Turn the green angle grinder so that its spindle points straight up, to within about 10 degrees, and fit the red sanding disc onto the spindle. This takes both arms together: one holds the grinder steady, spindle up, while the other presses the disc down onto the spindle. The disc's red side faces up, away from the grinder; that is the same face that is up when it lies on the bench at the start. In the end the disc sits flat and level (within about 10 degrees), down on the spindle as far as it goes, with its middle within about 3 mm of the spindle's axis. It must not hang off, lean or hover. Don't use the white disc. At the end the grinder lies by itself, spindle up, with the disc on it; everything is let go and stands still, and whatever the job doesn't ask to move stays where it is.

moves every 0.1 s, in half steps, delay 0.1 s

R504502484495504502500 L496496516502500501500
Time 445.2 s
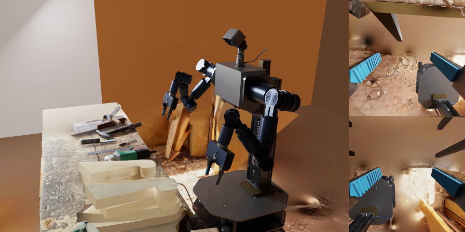C520 R482698797471595490464499593091e521678845 L543700587474596488461501592092e604679591 E500547

R509508465490506505500 L498496533507498498500
R518514438479512509492e531512508 L490492563511496498500
R525518415471518512492e552522505 L482486590515496500500e459492516
R532520397464520514488 L474482610520498499500e451488521
R539520380456524515490 L469482621520498499500
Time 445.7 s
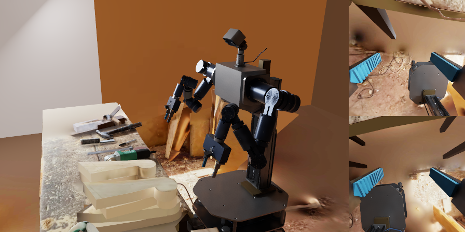C520 R485701782460589478477514596081e530682845 L539697603473596497458491590092e597678596 E500547

R549518377452524513488 L461486625522496498500
R554516379450522512490e657524494 L455490624522496498500e451486543
R564514383449520510487e663506500 L447492623522496498500e458482529
R567508385447520509489 L443498617522496498500
R573504387446516506488 L444502603520496497500
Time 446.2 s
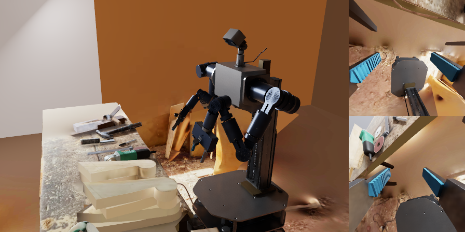C520 R499704747439561450497562579057e569687842 L525693639474595518454471584092e582675608 E500547

R578502389446512506490 L448504587517496496500
R584498396447510505488 L465504561512496496500e482486508
R582496408451506504490 L479502541509498499500e491488490
R555500442473500504500 L491504518
R556498445473498502489 L500504504
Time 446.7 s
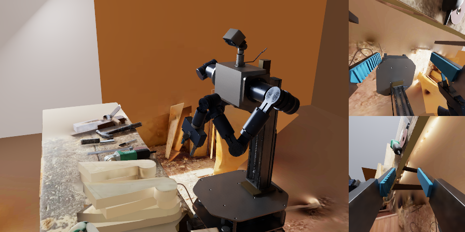C520 R518703723431531435500590543039e591683839 L515693654474593527452463580092e576672614 E500547

R548496454474500501490 L504504501
R564494441468498505500 L504504500
R576492431454500502493 L504504501e501494481
R577492434460496504493 L504506501e500492478
R555494453473496502495
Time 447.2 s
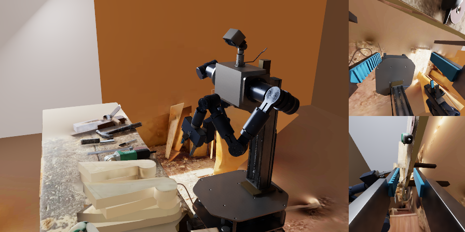C520 R533702710429509430501599511024e585687834 L515693655475593527452463580092e576672613 E500547

R538500470484498502500
R517500485493498502500
R505502493
R503504497
R503504497
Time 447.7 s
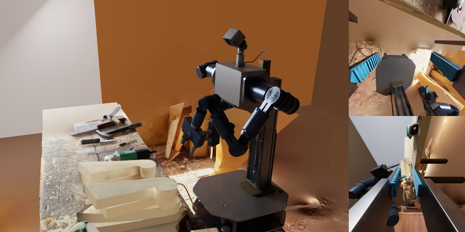C520 R539700705430499428500600499021e581689828 L516693655475593527452464580092e576672612 E500547

R503506497
R503506497
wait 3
B505498500
B509496500
B514494500
B517493500
B518492500
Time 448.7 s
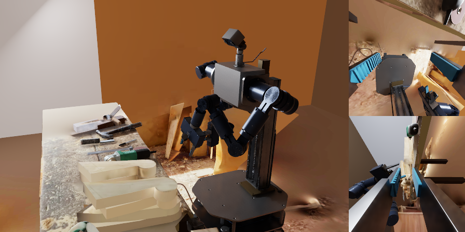C520 R538700705431499428500600499021e580689828 L514693655475593527452464580092e575672612 E500547

B518492500
B518491500
B518491499
B518491500
B518491500
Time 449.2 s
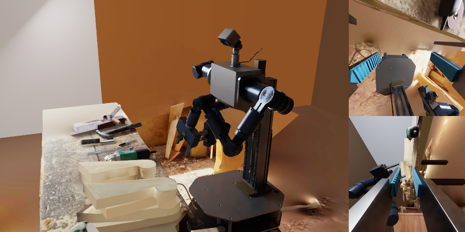C520 R531700705431499428500600499021e573689828 L507693655475593527452464580092e568672612 E500547

B518491500
B518492500
B518492500
B518492500
B518491500
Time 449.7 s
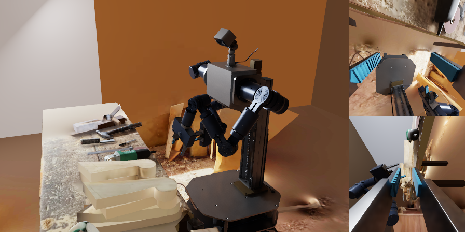C520 R525700705431499428500600499021e567689828 L501693655475593527452464580092e562672612 E500547

B519491500
B519491500
B519491500
B518491500
B518492500
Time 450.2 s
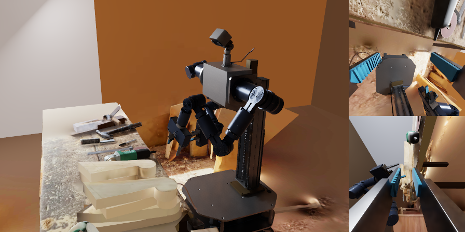C520 R519700706431499428500600499021e561689828 L495693656475593527452464580092e556672613 E500547

B518492500
B518492500
B518491500
B518491500
B518491500
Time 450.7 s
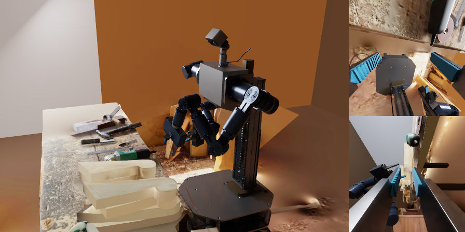C520 R514700706431499428500600499021e556689829 L490693656475593527452464580092e551672613 E500547

B518491500
B518491500
B518491500
B519492500
B519492500
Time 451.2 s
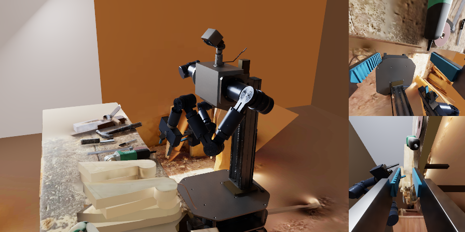C520 R507700706431499428500600499021e549689829 L483693656475593527452464580092e544672613 E500547

B519492500
B518491500
B518491500
B518491500
B518491500
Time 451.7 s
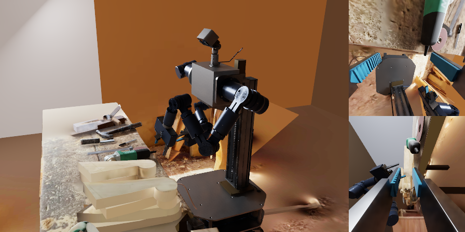C520 R501700707431499428500600499021e543689829 L477693656475593527452464580092e538672614 E500547

B518491500
B518492500
B518492500
B518492500
B518491500
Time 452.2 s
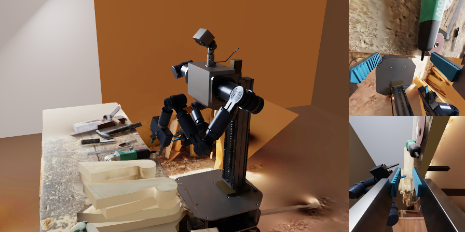C520 R495700707431499428500600499021e537689830 L471693657475593527452464580092e532672614 E500547

B518491500
B518491500
B519491500
B519491500
B519491500
